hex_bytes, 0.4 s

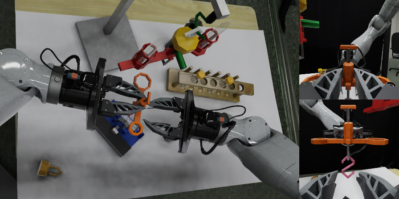R 299 759 183, -99 4 14, 14 0 99, 35. L 249 692 190, 99 -8 -14, -14 0 -99, 16. Camera 924, 35 90 26, 93 -37 0

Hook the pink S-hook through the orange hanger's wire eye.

8418037BB8008008008B3800800800800800800FFF
